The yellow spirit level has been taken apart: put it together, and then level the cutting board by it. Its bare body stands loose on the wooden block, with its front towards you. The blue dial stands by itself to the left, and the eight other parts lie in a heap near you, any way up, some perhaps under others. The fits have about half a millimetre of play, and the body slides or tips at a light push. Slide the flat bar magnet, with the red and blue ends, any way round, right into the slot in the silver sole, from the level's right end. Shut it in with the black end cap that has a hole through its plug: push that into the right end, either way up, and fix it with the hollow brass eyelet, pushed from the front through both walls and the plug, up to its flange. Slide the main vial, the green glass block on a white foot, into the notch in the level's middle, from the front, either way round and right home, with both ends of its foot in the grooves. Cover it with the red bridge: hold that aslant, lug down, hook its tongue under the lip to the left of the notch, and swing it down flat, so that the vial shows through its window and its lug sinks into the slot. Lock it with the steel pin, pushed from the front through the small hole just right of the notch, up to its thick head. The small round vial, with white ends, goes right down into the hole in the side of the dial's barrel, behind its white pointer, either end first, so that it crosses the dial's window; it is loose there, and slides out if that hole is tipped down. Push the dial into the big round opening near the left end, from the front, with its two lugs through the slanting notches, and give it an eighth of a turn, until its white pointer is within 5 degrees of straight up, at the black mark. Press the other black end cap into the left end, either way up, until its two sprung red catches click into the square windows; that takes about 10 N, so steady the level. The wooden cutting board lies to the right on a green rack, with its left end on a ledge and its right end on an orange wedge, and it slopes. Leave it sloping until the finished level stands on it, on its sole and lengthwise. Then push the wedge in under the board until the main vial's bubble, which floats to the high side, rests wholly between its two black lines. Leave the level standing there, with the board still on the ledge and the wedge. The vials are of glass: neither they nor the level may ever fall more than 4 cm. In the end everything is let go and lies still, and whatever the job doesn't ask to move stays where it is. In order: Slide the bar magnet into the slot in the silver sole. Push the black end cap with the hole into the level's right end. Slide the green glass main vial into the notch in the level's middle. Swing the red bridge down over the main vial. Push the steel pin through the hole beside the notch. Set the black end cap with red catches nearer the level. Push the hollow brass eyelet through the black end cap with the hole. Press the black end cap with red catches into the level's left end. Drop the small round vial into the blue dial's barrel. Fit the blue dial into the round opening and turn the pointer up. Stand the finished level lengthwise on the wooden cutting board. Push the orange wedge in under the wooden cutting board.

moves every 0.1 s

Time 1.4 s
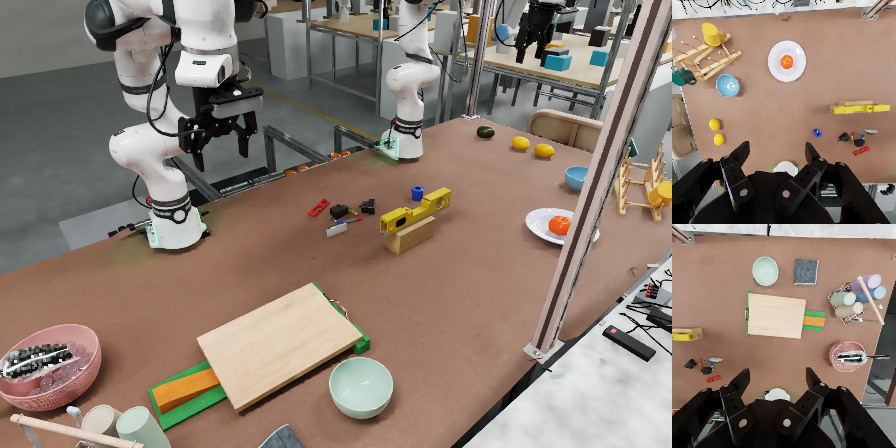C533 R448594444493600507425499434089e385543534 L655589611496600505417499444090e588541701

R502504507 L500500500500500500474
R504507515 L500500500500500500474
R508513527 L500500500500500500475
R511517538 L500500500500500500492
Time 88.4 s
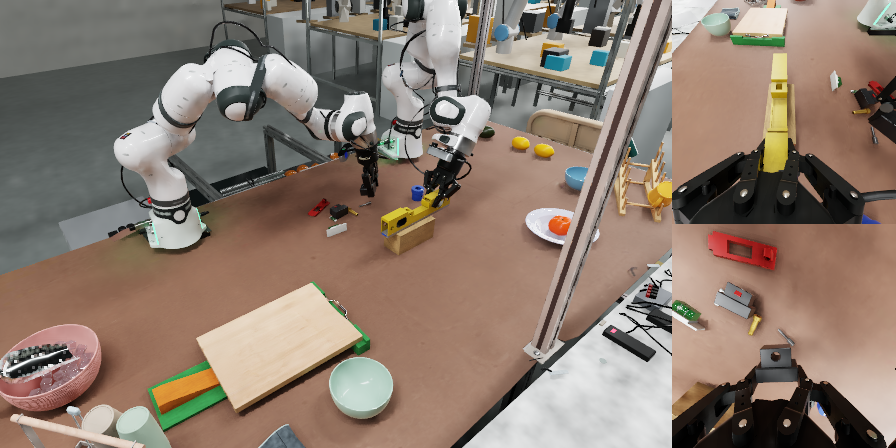C533 R535693600520598500529494595062e438575534 L577687560455582465438500579034e588553667

R483460487498523481490
R482459484497524481490
R483460482498524480490
R485461483498524480490
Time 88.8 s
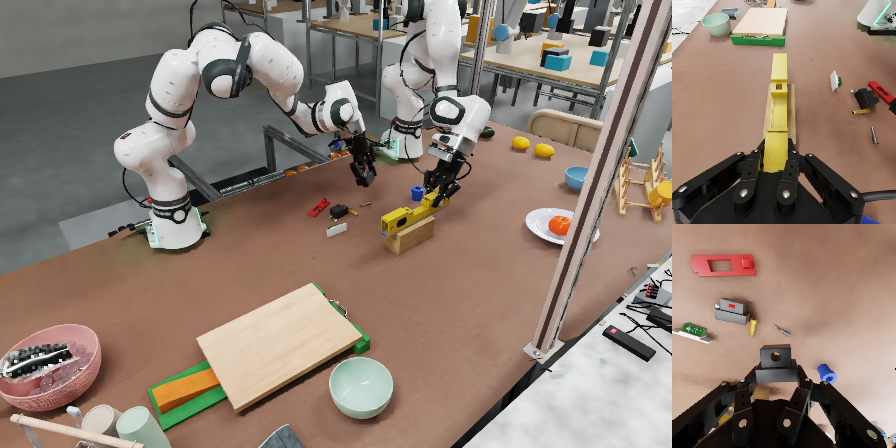C533 R532684599532595494548489587062e431565538 L577687560455582465438500579034e588553667

R486465481500523479490
R488469479501523479490
R489474474502522479490
R490478471504522480490
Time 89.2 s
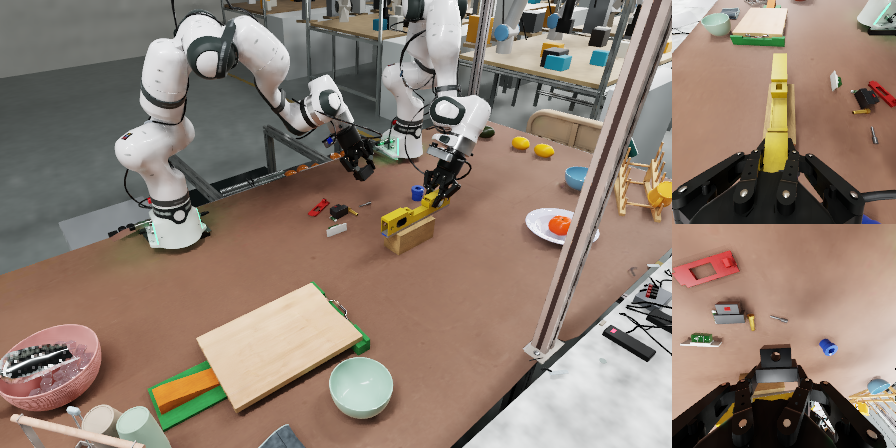C533 R529675595547587484566477572062e421556545 L577687560455582465438500579034e588553667

R491481470505521480490
R491481471505521480490
R491481472505521479490
R491481473506521479490
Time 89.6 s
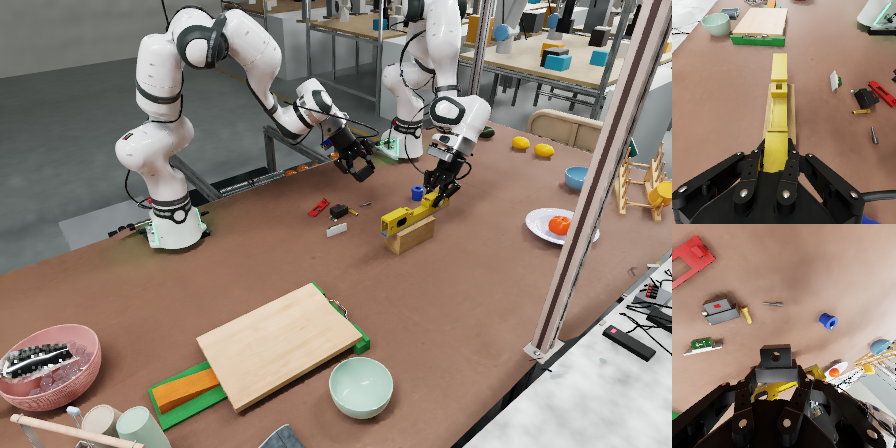C533 R528673588557579477575462554062e415552548 L577687560455582465438500579034e588553667

R491480471505521479490
R491480470505520479490
R491483466505519478490
R492485464505519477490
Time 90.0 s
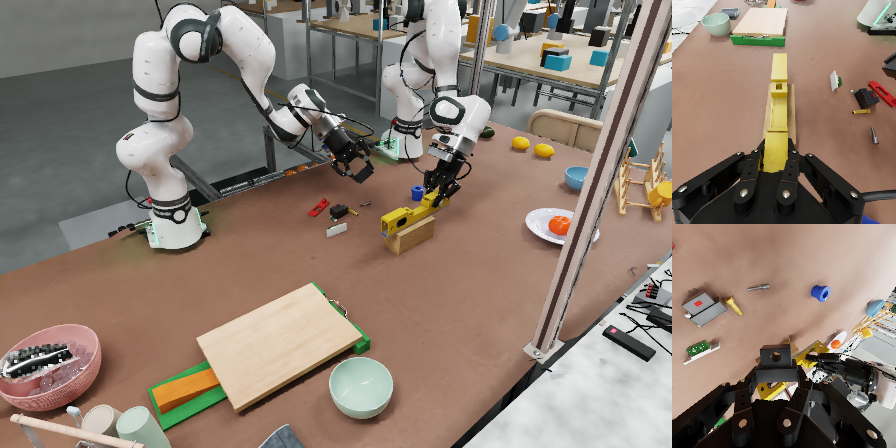C533 R527670581563571468577448537062e412550550 L577687560455582465438500579034e588553667

R492489460505518477490
R492491460505518477490
R493492460505517477490
R494492460505517477490
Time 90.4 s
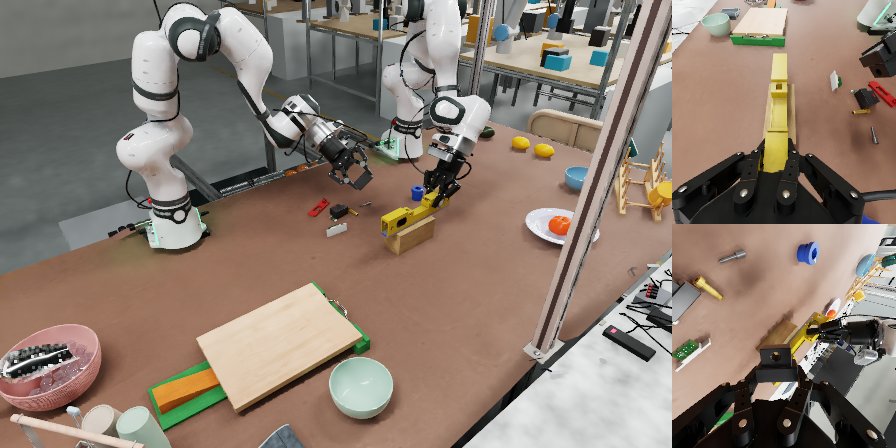C533 R526669568569557455569429517062e411549550 L577687560455582465438500579034e588553667

R494493461505516477490
R495494462506516476490
R497500461506514476490
R499506460505513476490
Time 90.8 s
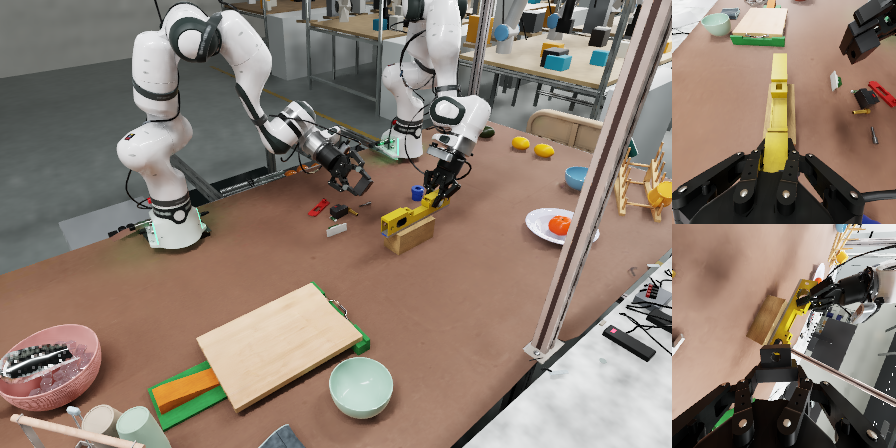C533 R524667555571542443553415503062e412550550 L577687560455582465438500579034e588553667

R501515459505510477490
R503521459504508478490
R504522466504506481490
R504524466504505481490
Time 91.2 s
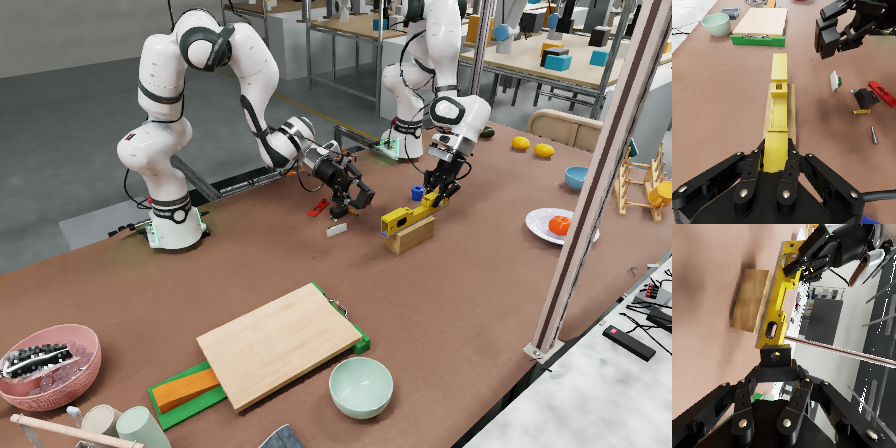C533 R524671542570528435534406496062e419554548 L577687560455582465438500579034e588553667

R505523466504504481490
R507520470503503482490
R507521468503503481490
R509521468503504481490
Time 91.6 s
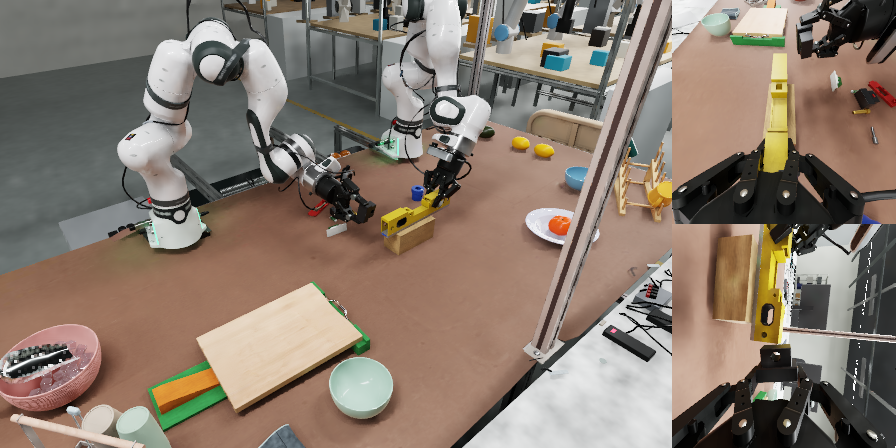C533 R524676530569516429517402494062e427561544 L577687560455582465438500579034e588553667

R509521470503503481490
R511522474503502483490
R512520480503501485490
R512518485503500487490
